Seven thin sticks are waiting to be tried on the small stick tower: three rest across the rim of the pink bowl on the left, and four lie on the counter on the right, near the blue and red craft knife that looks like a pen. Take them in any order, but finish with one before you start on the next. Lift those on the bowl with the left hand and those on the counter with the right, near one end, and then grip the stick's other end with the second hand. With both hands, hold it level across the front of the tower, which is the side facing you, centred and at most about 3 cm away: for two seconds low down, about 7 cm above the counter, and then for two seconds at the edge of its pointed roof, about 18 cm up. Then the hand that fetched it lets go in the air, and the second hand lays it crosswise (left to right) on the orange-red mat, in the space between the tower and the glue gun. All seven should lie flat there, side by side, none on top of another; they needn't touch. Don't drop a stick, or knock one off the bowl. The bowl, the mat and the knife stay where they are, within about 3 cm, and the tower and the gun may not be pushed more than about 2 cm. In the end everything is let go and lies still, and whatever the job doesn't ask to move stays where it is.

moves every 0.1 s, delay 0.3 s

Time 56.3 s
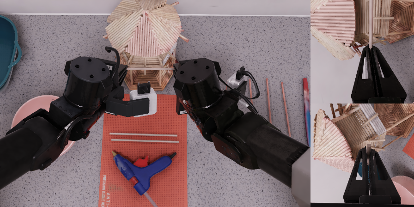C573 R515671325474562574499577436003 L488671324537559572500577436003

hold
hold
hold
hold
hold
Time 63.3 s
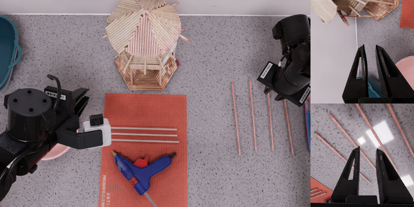C573 R573703322500600505584503445020 L470669309538560570499576435016

R527505509501489499500
R521504508500490499500
R519504507500491499500
R515504506500492499500
R513505504500493499500
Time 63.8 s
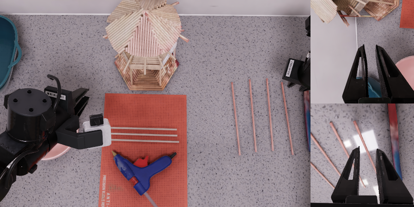C573 R587704327501600508594502467020 L470669309538560570499576435016

R511504504500494499500
R509503504500494499500
R507502502499496500500
R506503501499496500500
R507504503500495499500
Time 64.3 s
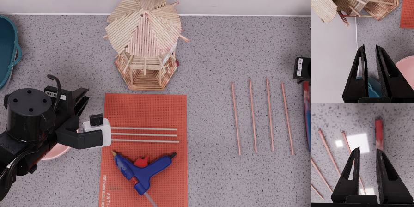C573 R592705330501600509598501481020 L470669309538560570499576435016

R505503502500497499500
R505503502499496500500
R506503503499494500500
R506503502500497499500
R503503500
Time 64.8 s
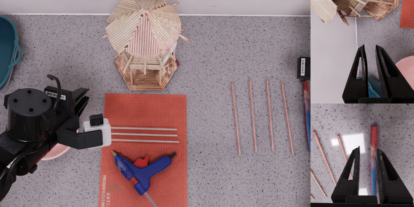C573 R594706331500600509599501489020 L470669309538560570499576435016

R502501498
R502501498
R502500499
hold
hold
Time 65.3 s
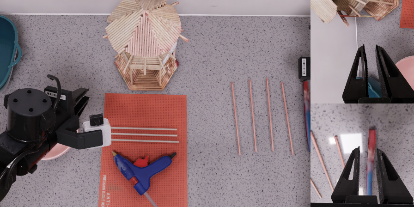C573 R595708332500600509600501492020 L470669309538560570499576435016

R498500499500499500500
R494500497500498500500
R489499496499497500500
R485499495499497500500
R484500496500496500500
R485500495500496500500
R488499496
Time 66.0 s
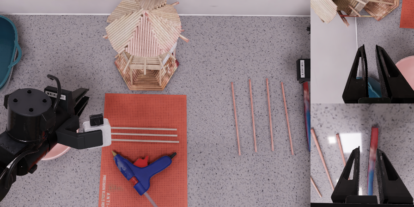C573 R594708331500600509600501494020 L470669309538560571499576435016

R489499496500498500500
R490500497
R490500497500498500500
R494500498
R494500498
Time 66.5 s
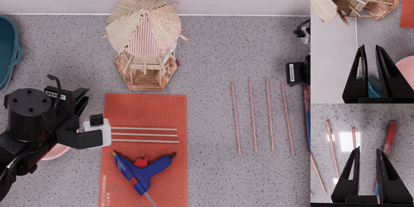C573 R587708329499600508600501499020 L470669309538560570499576435016

R494500498500499500500
R492500497500498500500
R492500497
R495500498
R497500499
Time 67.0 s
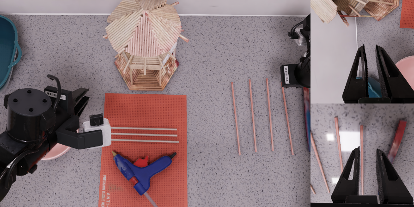C573 R584708328499600508600501501020 L470669309538560571499576435016

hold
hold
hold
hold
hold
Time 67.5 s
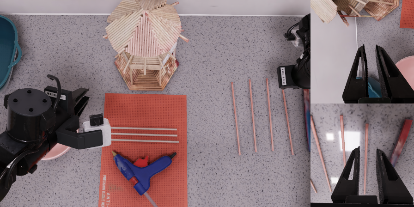C573 R583707328499600508600501502020 L470669309538560571499576435016

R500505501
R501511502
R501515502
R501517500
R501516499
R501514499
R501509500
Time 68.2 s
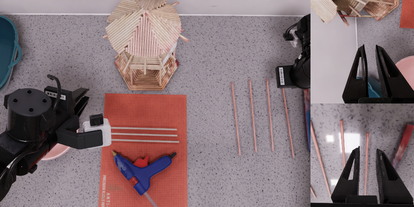C573 R583710329499600510600501502020 L470669309538560571499576435016

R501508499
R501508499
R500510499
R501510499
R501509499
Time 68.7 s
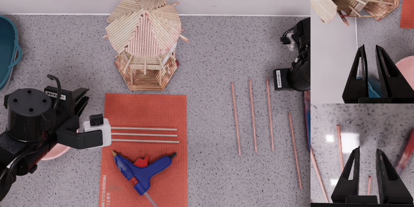C573 R583714329499600510600501502020 L470669309538560571499576435016

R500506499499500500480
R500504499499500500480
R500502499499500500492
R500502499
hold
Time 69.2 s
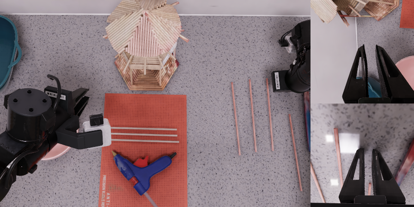C573 R583717329499600509600501502005 L470669309538560571499576435016

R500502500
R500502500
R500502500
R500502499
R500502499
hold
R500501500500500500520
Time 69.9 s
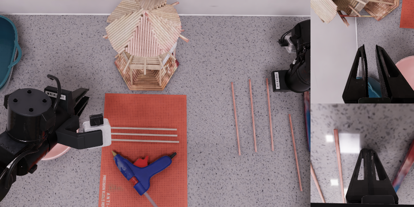C573 R583717329499600509600501502000 L470669309538560571499576435016

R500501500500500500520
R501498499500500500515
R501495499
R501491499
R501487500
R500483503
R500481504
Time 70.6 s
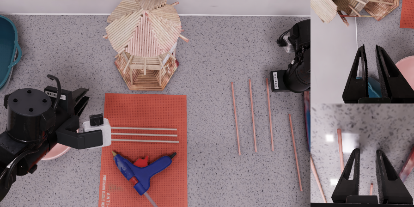C573 R582717329499600508600501503019 L470669309538560571499576435016

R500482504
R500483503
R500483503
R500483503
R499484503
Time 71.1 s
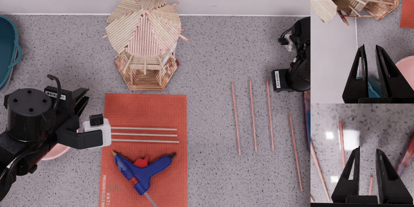C573 R582714328499600507600501503019 L470669309538560571499576435016

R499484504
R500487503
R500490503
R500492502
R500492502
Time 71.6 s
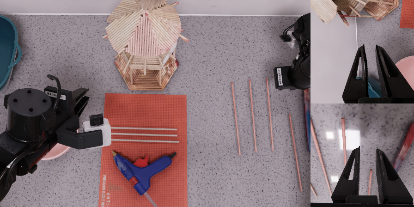C573 R582710328499600507600501503019 L470669309538560571499576435016

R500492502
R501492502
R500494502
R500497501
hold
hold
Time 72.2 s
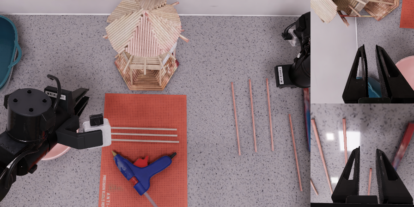C573 R582708329499600508600501503019 L470669309538560571499576435016

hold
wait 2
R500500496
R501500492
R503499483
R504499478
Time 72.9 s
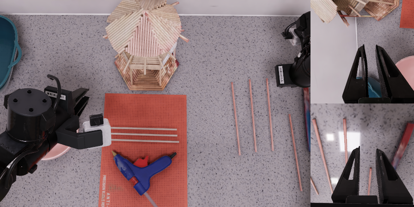C573 R582708329499600509600501503019 L470669309538560571499576435016

R504498475
R504497476
R504498479
R503498482
R503499485
